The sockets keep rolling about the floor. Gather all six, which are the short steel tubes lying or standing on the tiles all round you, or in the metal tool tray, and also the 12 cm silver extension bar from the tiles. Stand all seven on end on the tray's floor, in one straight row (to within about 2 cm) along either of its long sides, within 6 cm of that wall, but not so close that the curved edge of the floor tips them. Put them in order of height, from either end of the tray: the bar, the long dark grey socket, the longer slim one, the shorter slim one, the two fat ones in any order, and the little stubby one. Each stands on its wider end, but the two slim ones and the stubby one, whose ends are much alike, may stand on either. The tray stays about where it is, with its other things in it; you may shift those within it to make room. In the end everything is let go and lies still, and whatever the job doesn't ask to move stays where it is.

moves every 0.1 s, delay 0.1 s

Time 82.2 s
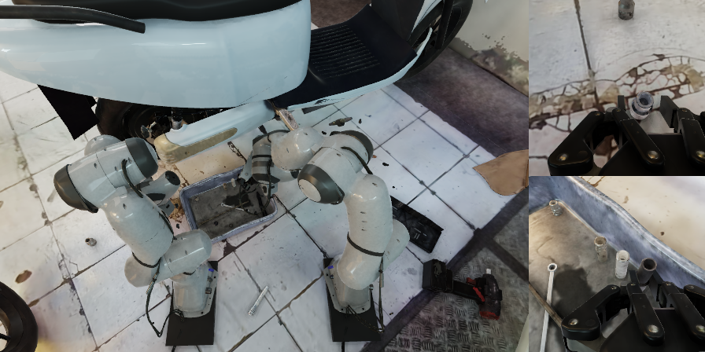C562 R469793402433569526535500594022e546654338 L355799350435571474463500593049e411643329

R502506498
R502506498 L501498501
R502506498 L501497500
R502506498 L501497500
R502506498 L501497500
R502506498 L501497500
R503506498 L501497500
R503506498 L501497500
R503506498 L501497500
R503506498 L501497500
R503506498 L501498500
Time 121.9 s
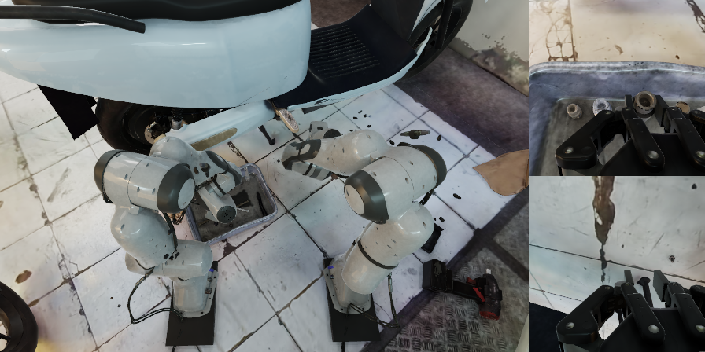C562 R544766426486587548425522438033e571637319 L442792391471571564591500541031e436638320

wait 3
L501506500
L501510500
L501514500
L501517500
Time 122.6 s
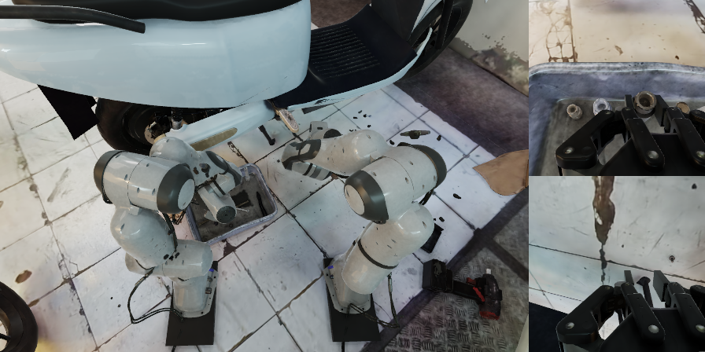C562 R544766426486587548425522438033e571637319 L441792391471571565591500541031e436638320

L502518500
L502519500
L503519502
L504519503
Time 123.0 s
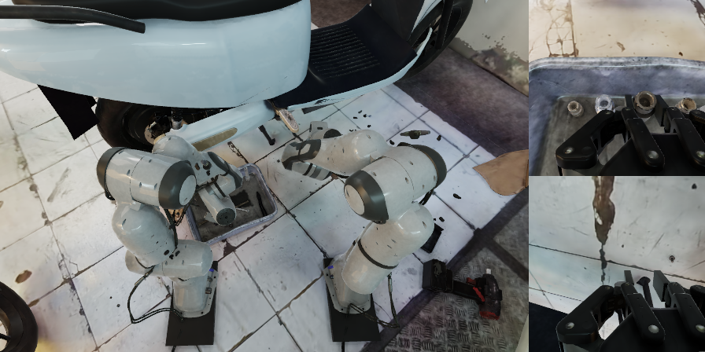C562 R544766426486587548425522438033e571637319 L441794390471570565591500541031e436639323

L505519504
L505516504
L505514504
L505511505
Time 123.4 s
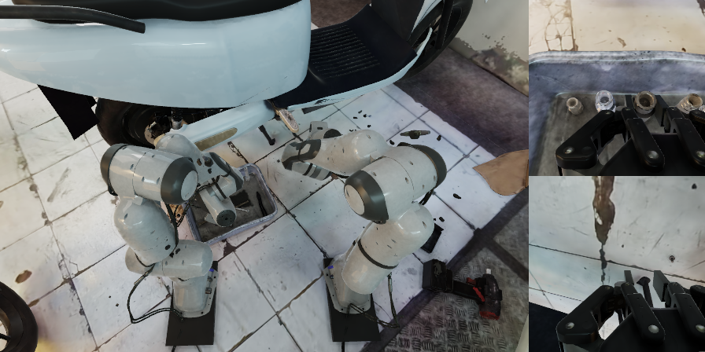C562 R544766426486587548425522438033e571637319 L441797390471570565591500541031e437640326

L505510505
L504509505
L504509504
L503508503
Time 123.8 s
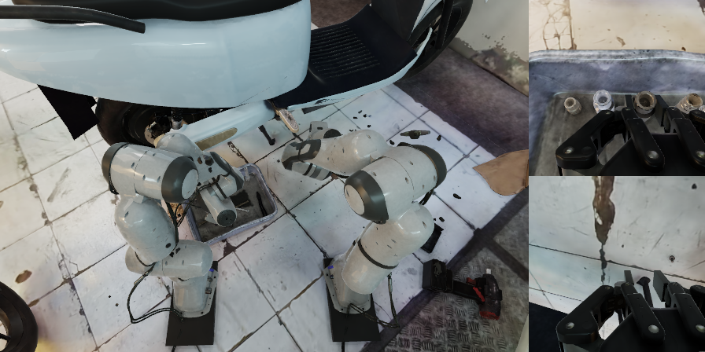C562 R544766426486587548425522438033e571637319 L441797390471570565591500541031e437641327

L503507502
L501506500
L500506499
L500506498
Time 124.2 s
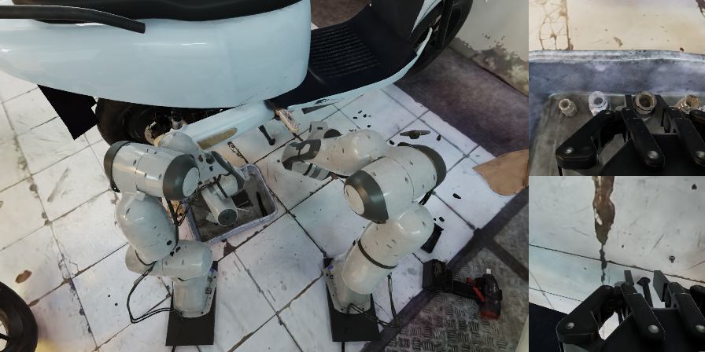C562 R544766426486587548425522438033e571637319 L442798391471570565591500541031e437641328

L500506498
L500506498499500499514
L500506498499500499507
L500506498498500500507
L499504498
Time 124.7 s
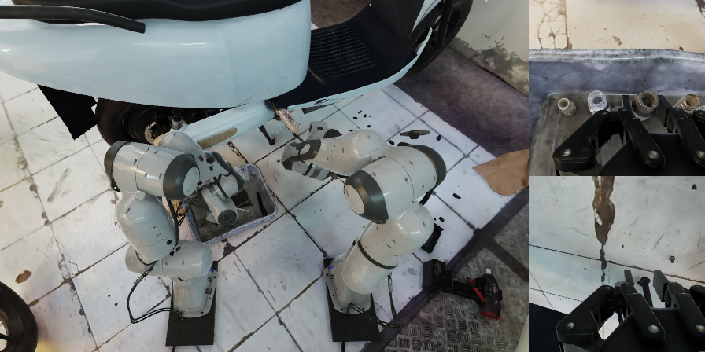C562 R544766426486587548425522438033e571637319 L442799391471571565591500541038e437642329

hold
L498499500
L498497501
L498497500
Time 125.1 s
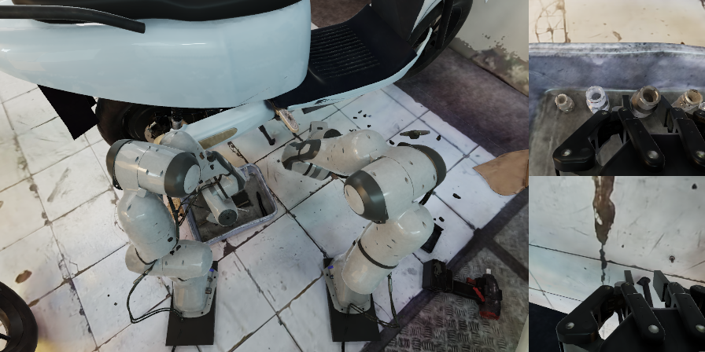C562 R544766426486587548425522438033e571637319 L442800391472571564591500541038e437642330

L498497500
L497497500
L498493498501500501500
L499488497
L501484494
L502481490
L505477483
L508473478
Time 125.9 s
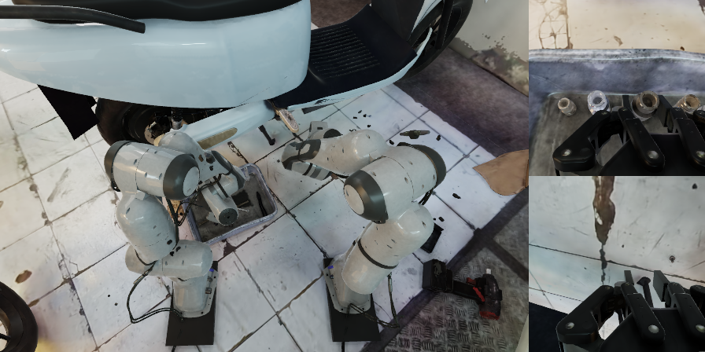C562 R544766426486587548425522438033e571637319 L442797391470571564591501542038e437641326

L520472473498500501500
L530473471495499502500
L540481475492499502500
L545491479489499502500
